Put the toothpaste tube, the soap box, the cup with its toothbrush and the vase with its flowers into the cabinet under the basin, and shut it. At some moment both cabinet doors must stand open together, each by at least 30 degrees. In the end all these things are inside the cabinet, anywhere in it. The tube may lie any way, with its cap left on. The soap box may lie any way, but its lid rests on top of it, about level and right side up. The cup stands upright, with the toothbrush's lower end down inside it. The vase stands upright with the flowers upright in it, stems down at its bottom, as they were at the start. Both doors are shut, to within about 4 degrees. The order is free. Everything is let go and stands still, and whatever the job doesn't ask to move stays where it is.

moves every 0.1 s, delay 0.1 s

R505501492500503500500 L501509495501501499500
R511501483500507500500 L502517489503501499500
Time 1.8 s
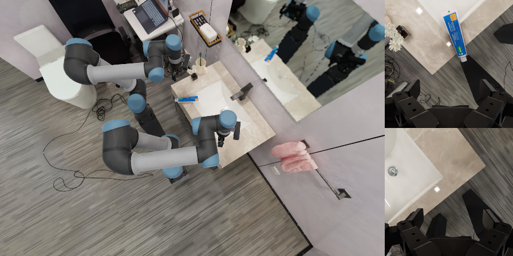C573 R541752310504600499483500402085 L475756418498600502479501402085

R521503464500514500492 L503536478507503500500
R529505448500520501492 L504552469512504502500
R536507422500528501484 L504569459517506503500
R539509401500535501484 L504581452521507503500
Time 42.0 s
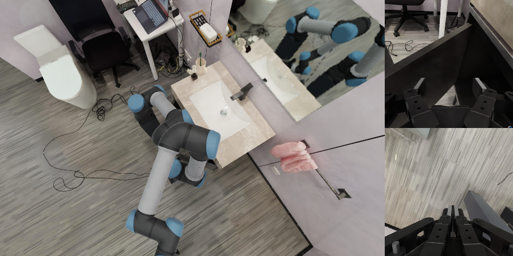C573 R470765173500600500419500559001 L463876381477556580594490534063

L498378509502506503490
L504379514501506502491
L518384525500507502490
L529389533499507502490
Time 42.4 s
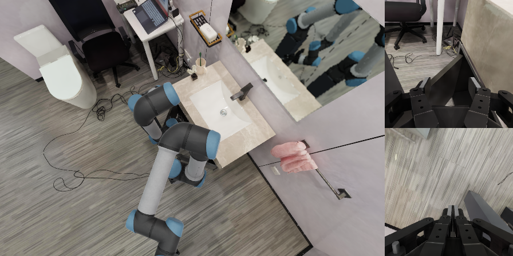C573 R470765173500600500419500559001 L462847382480554582595491529052

L546401546498507502490
L558412555498507502490
L570425563498507501490
L577434568498507501491
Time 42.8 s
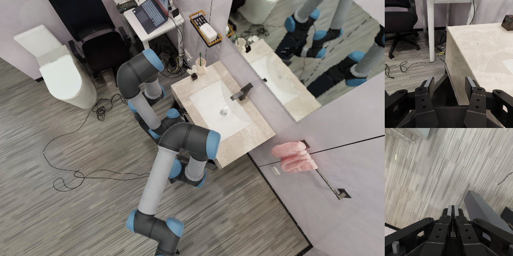C573 R470765173500600500419500559001 L472822391484555582597493524043

L582442573498506501491
L585447576498506502492
L586452579499506502492
L586455581499506502492
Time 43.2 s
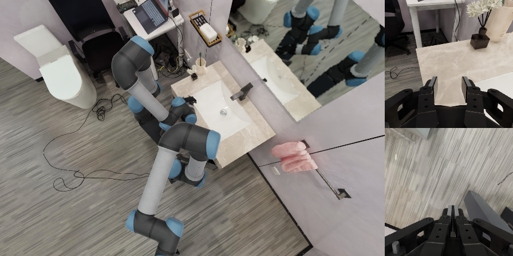C573 R470765173500600500419500559001 L492808406488556582598495518034

L584458585500505502494
L582460588500505502495
L576464595501505502500
L570467600502505502500
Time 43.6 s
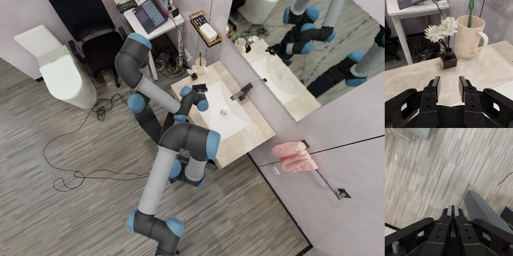C573 R470765173500600500419500559001 L512798425491557582599497513027

L554474602502504502500
L539481603503503502500
L521488594503502503500
L508494585503501503500
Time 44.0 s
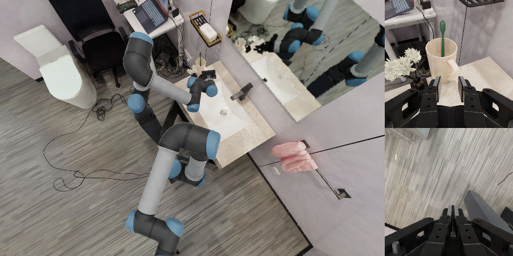C573 R470765173500600500419500559001 L527792448493556583600498510026

L500498567503500502500
L497500552
L497501534
L498501521
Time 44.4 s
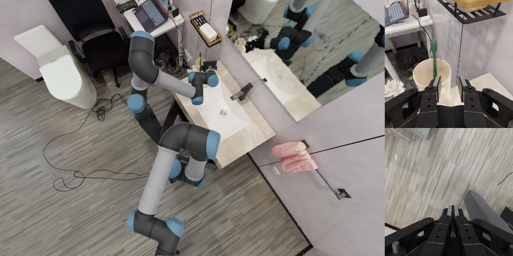C573 R470765173500600500419500559001 L528790465493554584600500509026

L499501512
L499501507
L500501505
L500501503
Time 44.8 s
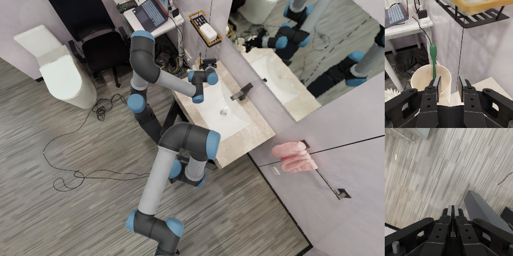C573 R470765173500600500419500559001 L528791468493554584600500509026

L500501502
hold
hold
hold
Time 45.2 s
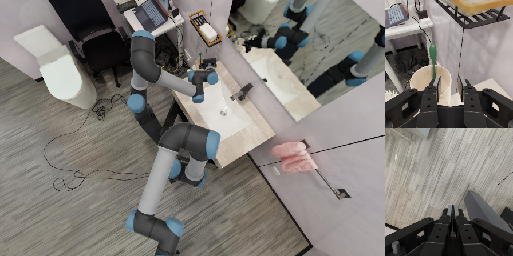C573 R470765173500600500419500559001 L528791469492553584600500509026

hold
L499503506
L499506513
L498510522
L497513529
L497517529
L497520526
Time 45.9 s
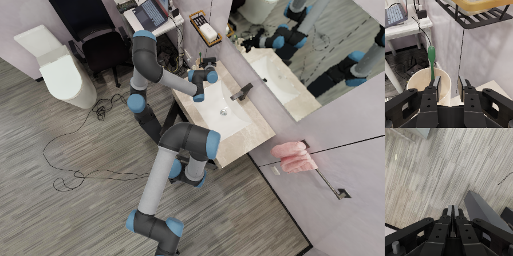C573 R470765173500600500419500559001 L528793474492553584600500509026

L497521520
L498522514
L498521509
L498520506
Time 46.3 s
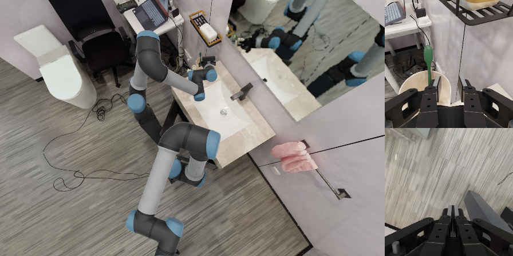C573 R470765173500600500419500559001 L528798479492553584600500509026

L498515503500500501474
L498510502500500501474
L498506501500500501474
L498504500
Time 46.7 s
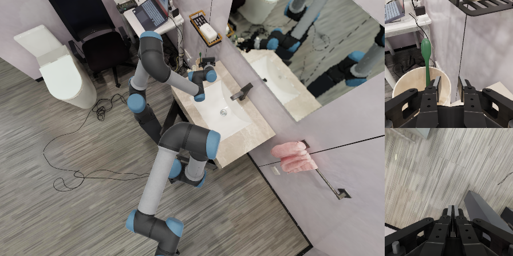C573 R470765173500600500419500559001 L527801480492553584600500509019

L498502500500500501488
L498502500500500501493
L498502500500500501493
L499502500500500500493
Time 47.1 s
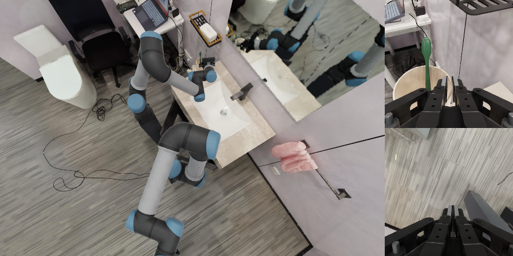C573 R470765173500600500419500559001 L527801480492553584600500509007

L499502500
L499502500
L499502499
L499502499
L498495500
L497489500
L491481504
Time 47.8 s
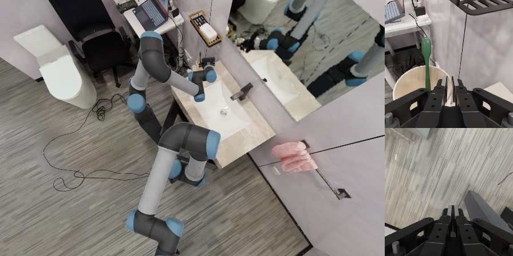C573 R470765173500600500419500559001 L527801480492553584600500509007

L486473507
L478470511
L472469515
L472473515
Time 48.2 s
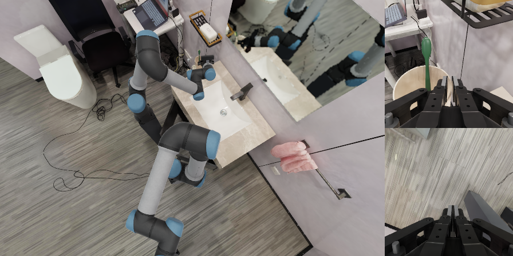C573 R470765173500600500419500559001 L524796482492553584600500509007

L475478513
L482484509
L489489506
L494493503
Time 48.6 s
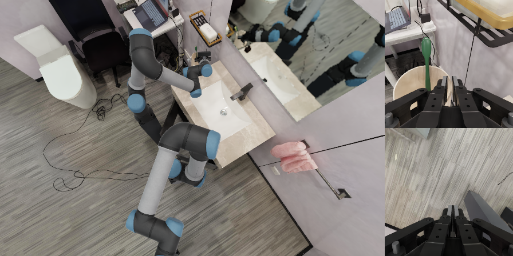C573 R470765173500600500419500559001 L518791485492553584600501509007

L497495501
L499496500
L499497500
L500497500
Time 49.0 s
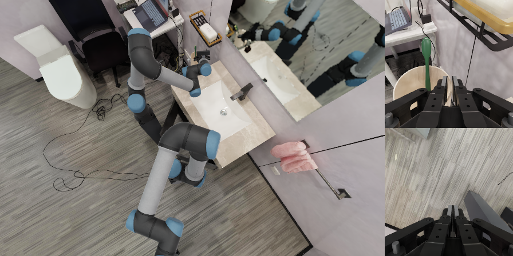C573 R470765173500600500419500559001 L517790486492553584600500509007

hold
hold
hold
hold
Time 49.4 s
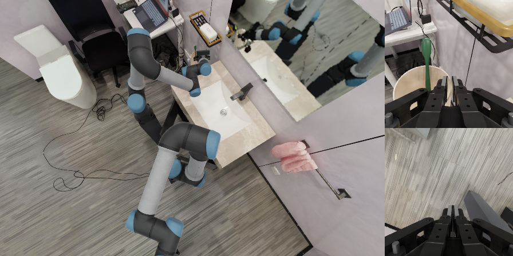C573 R470765173500600500419500559001 L517790486492553584600500509007

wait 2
L491498505500498501493
L483495510500495501493
L463488519500490501493
L446482526500485500493
L428477522500482500493
L415475517500479500493
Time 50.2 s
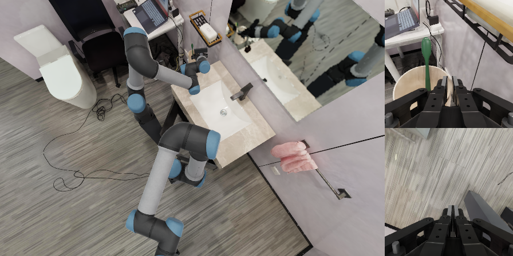C573 R470765173500600500419500559001 L510787490486553583599500516007

L408479496500480500493
L406484478501480500493
L412492456501483500493
L418498439501486500493
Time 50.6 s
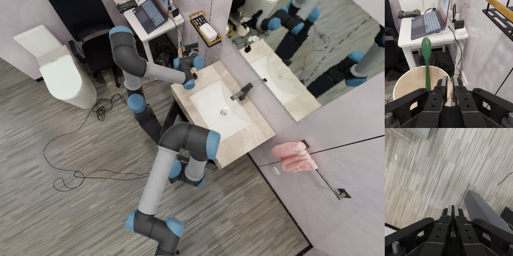C573 R470765173500600500419500559001 L489782491473554580595500532007

L429505425500489501493
L438510416500492501493
L447516410500494501493
L454520407500496501493
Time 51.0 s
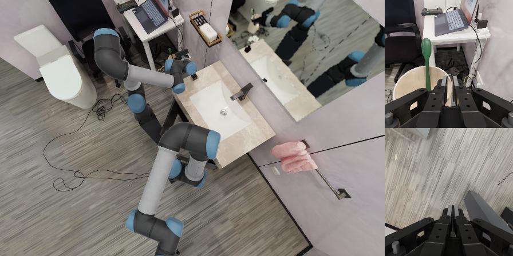C573 R470765173500600500419500559001 L472783474465554577591500542007

L461524405501497501493
L466528404
L472533404
L476536404
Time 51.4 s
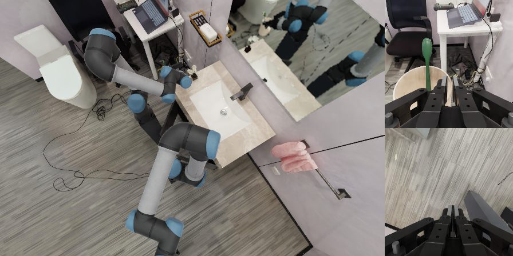C573 R470765173500600500419500559001 L462788451462554575589500545007

L483543407501501500493
L488548409501503500493
L495554412501504500493
L501559415501506501493
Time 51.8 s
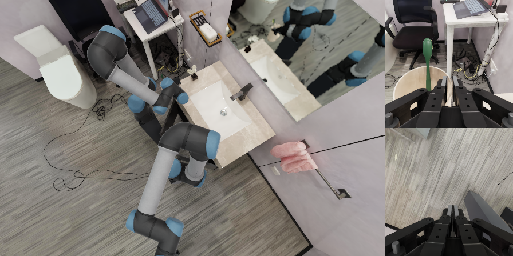C573 R470765173500600500419500559001 L457799428463554576590500544007

L506564418501507501493
L510568421501508501493
L513572424500509501493
L515575427500509500493
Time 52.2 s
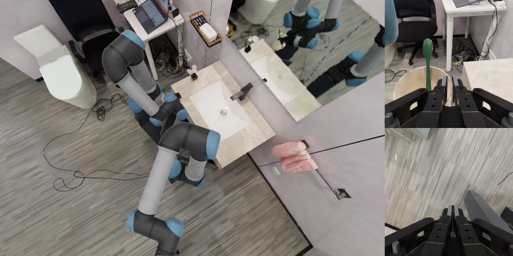C573 R470765173500600500419500559001 L459813408467553578592500539007

L517579432500509500493
L518582435500509500493
L519587441501509500493
L520591446501508500493
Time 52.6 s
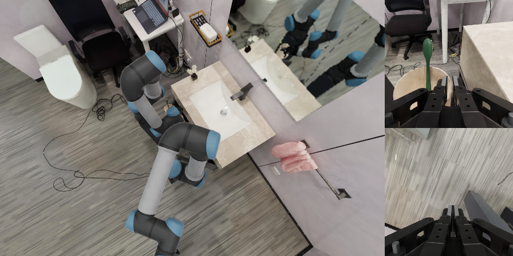C573 R470765173500600500419500559001 L463832391472554580595500533007

L518595455501507500493
L516599463500506500493
L513603474500505500493
L510605483500504500493
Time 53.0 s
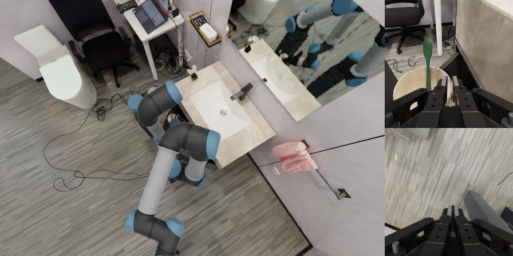C573 R470765173500600500419500559001 L467854380477553581596500527007

L508607494500503500493
L507607502
L507606513
L507605522
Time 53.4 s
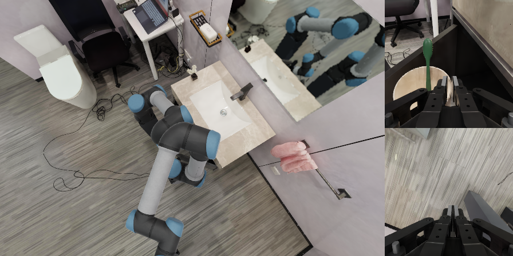C573 R470765173500600500419500559001 L470879376479554582597500525007

L509602532
L510600540501501501493
L513596548501504501493
L515592555501507501493
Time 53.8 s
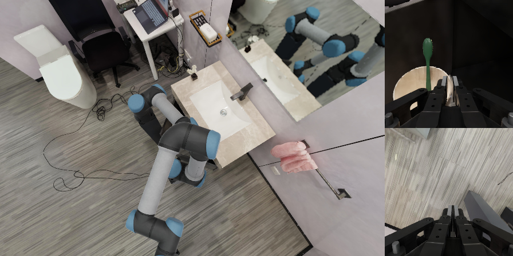C573 R470765173500600500419500559001 L473904382480554582597500524007

L520583563501513500493
L525575570501517500493
L534556578501521500493
L541539584501523500493
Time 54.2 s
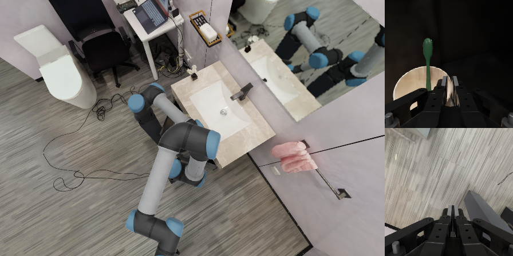C573 R470765173500600500419500559001 L478924396487554583599500515007

L545522584501523500493
L546509583501522500493
L539497573501520500493
L532489563502518500493
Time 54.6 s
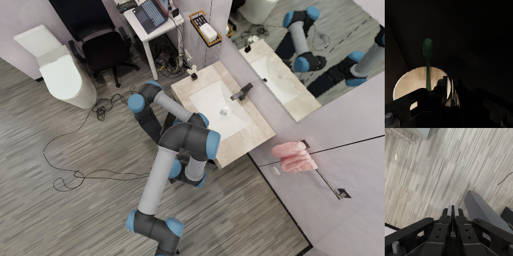C573 R470765173500600500419500559001 L489932415503554584600500496007

L523492547502514500493
L518499534502511500493
L513506521501508500493
L509512512501505500493
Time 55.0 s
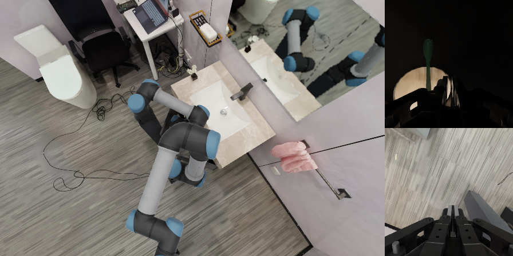C573 R470765173500600500419500559001 L497930427514554583599500483007

L506511507501503500493
L503509504
L501506502
L499503502
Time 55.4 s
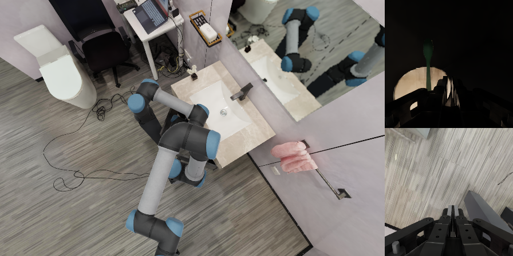C573 R470765173500600500419500559001 L499932429517553583598500480007

L498502501
L498501501
hold
hold
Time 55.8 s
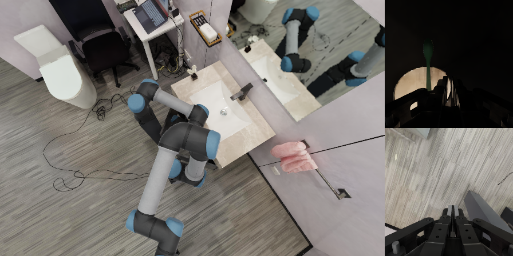C573 R470765173500600500419500559001 L499933430517553583598500480007

hold
hold
hold
L500499500499500500519
L500499500500500500519
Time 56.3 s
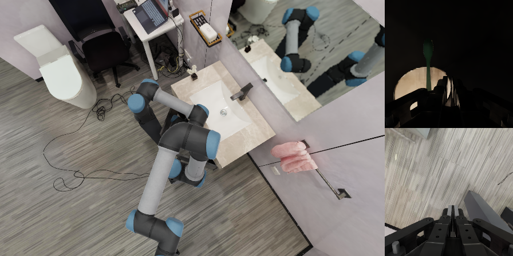C573 R470765173500600500419500559001 L498933430517553583598500480007

L500499500500500500519
L500499500500500500519
L501494500503500500508
L501490500506500499500
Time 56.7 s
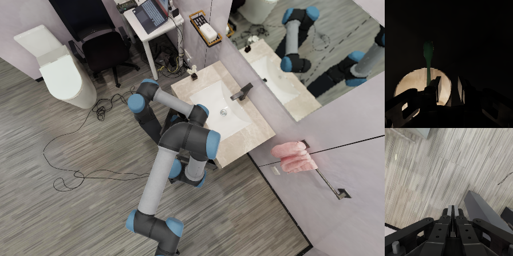C573 R470765173500600500419500559001 L498933430517553583598500480026

L501484499511500498500
L501479498514500497500
L501478497515500497500
L502479497515501497500
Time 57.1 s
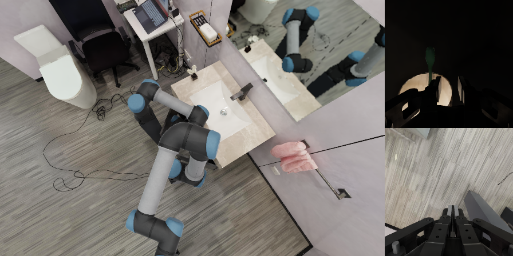C573 R470765173500600500419500559001 L498930430517546587598500480026

L502485497511501498500
L502490498507501498500
L502494498504501499500
L502497498
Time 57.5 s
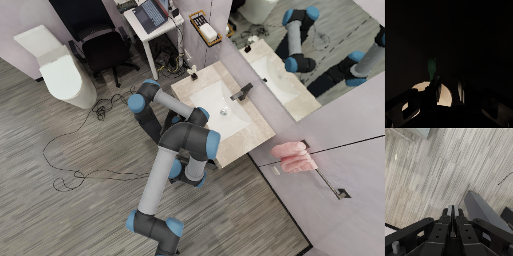C573 R470765173500600500419500559001 L498926430518537591598501480026

L502498498
L502499499
L502499499
hold
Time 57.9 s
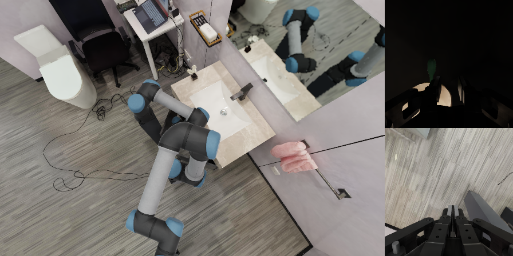C573 R470765173500600500419500559001 L498925429519536591598500480026

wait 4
L491500494501497498500
L483500487501493496500
L464501475503486490500
L448502464504480485500
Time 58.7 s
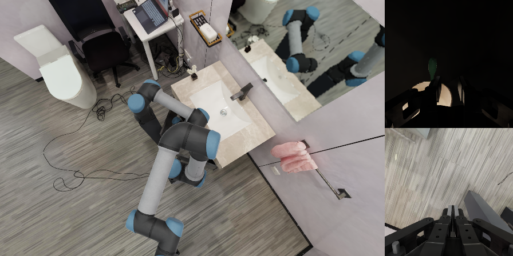C573 R470765173500600500419500559001 L497925428518535592598499481026

L438502458502470478500
L433500455500463472500
L437496455495457468500
L444493455490453466500
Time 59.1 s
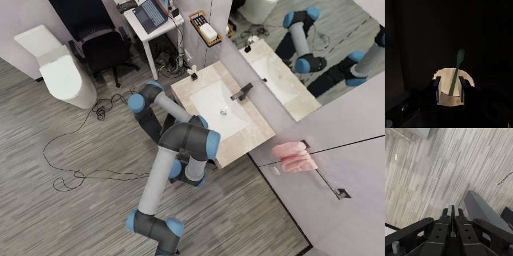C573 R470765173500600500419500559001 L484926419503534594599483503026

L450486454484452465500
L454480453480452464500
L457466451477452465500
L458453450475453465500
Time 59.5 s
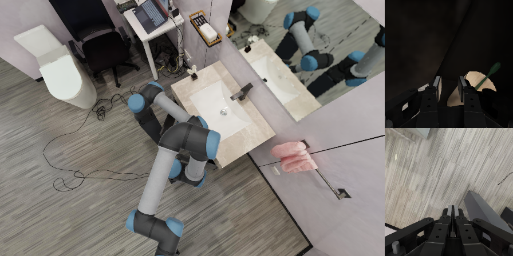C573 R470765173500600500419500559001 L471924408479547586581459542026

L462433451476455468500
L465416453477458471500
L472400461481464476500
L477389469485468480500
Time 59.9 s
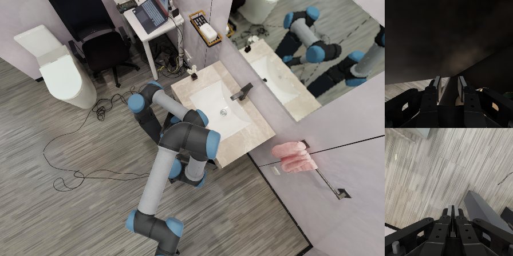C573 R470765173500600500419500559001 L462909396467571563546454576026

L482384480489473484500
L485381490493476486500
L488385500495479489506
L490390508497481490506
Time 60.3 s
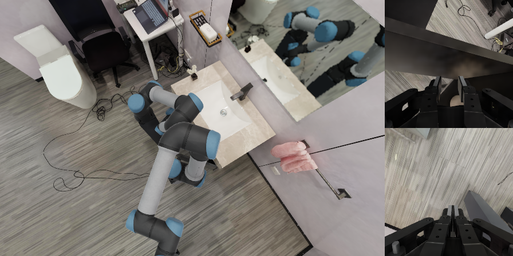C573 R470765173500600500419500559001 L458882390466582547520458588026

L493396517497482491509
L496401523497483492509
L503402531497484491507
L508401538497484491507
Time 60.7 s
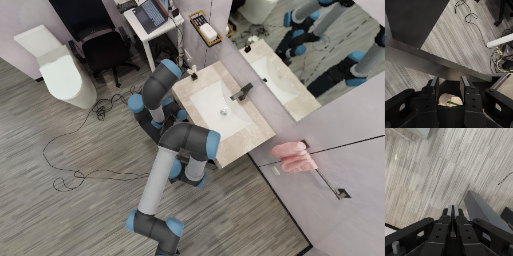C573 R470765173500600500419500559001 L458856392466586539503460591033

L517400546497484491508
L524398553497485490507
L533401560497486490507
L539403565497487489507
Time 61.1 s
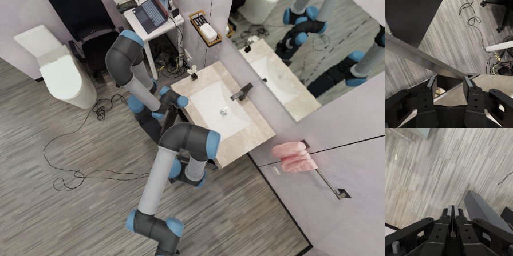C573 R470765173500600500419500559001 L462832402468589532488463592040

L545407570498489489507
L550411573498490489507
L554415576499490488507
L557418578499491488507
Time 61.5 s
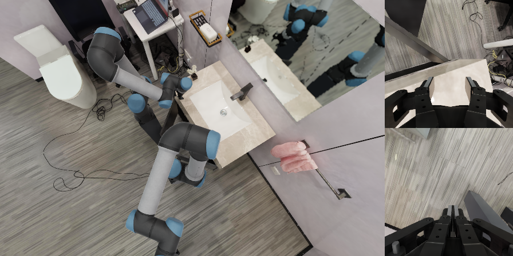C573 R470765173500600500419500559001 L473810417474593527476467591047

L559422580498491488506
L561426581498492488506
L563431583498493488506
L566434584498493488506
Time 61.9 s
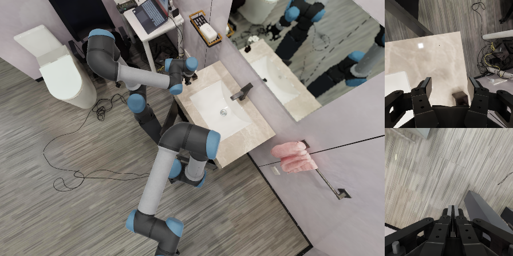C573 R470765173500600500419500559001 L488791435482595524467471590053

L568438585497494488506
L569441586497494487505
L570446588496495487500
L571449589496495486500
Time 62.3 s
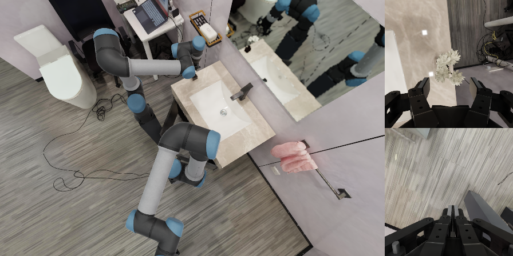C573 R470765173500600500419500559001 L505775455491597521459477588059

L573456590495495486500
L574461592495496485500
L572471589495496485500
L569480586494497485500
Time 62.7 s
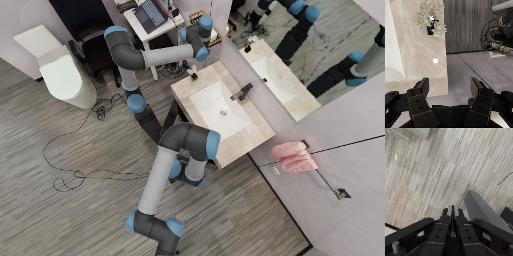C573 R470765173500600500419500559001 L523764475502598517454486588060

L561490577494497487500
L553498568494497488500
L541503553495498490500
L532505541496498492500
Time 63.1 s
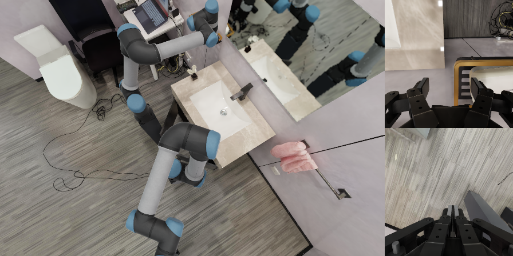C573 R470765173500600500419500559001 L539760494513598513451495587060

L520505528498499495500
L512505517498499497500
L506504510
L503504506
